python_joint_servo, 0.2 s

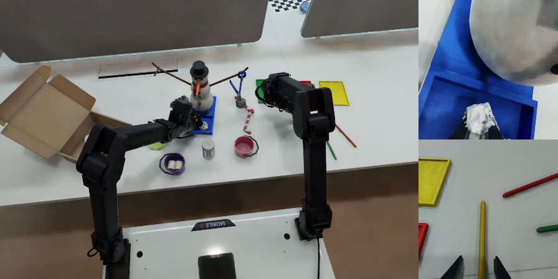R joints 4 133 102 -71 58 108, 413 -426 48, -9 -86 -50, -100 10 1, 26. L joints -34 116 71 3 -3 -45, 444 13 31, 61 -37 -70, 5 -86 51, 12. Camera -101 5 824, 49 -3 -87, -11 -99 -2
right.servo_j([0.069, 2.330, 1.773, -1.248, 1.021, 1.881])
right.gripper.move(0.026)
left.servo_j([-0.590, 2.029, 1.247, 0.044, -0.046, -0.792])
left.gripper.move(0.012)

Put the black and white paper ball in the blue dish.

left.servo_j([-0.588, 2.032, 1.263, 0.052, -0.041, -0.783])
left.gripper.move(0.036)
